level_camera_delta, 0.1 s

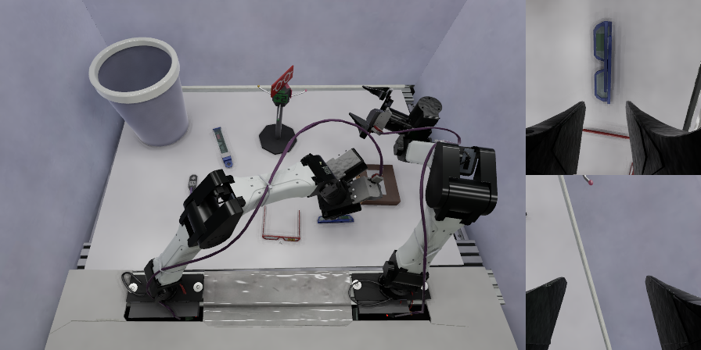R 288 640 613, -84 0 55, 27 -86 42, 85. L 204 767 313, 50 87 0, 8 -5 -100, 41. Camera 851, 0 87 49, 100 0 0

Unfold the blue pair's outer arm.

R500500500500500500501 L513518498504503502499
